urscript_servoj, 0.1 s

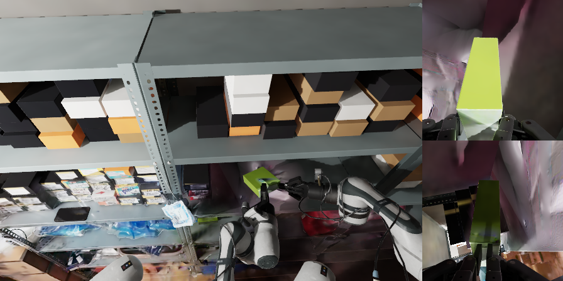R joints 62 -57 -93 -143 20 130 -12, 462 -325 537, 30 91 -29, -26 -21 -94, 11. L joints 45 -94 -100 -119 -52 169 -153, 454 -247 523, 96 -12 -24, 26 21 94, 43. Camera -104 -34 1430, 69 4 -72, 5 -100 -1
servoj([1.0751, -1.0016, -1.6162, -2.4983, 0.3493, 2.2748, -0.2036]) # right
rq_move(223) # right
servoj([0.7851, -1.6477, -1.7515, -2.0751, -0.9069, 2.9581, -2.6685]) # left
rq_move(132) # left

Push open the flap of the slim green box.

servoj([1.1124, -1.0064, -1.6439, -2.4517, 0.3445, 2.2546, -0.2065]) # right
rq_move(225) # right
servoj([0.7844, -1.6479, -1.7516, -2.0753, -0.9072, 2.9597, -2.6686]) # left
rq_move(246) # left
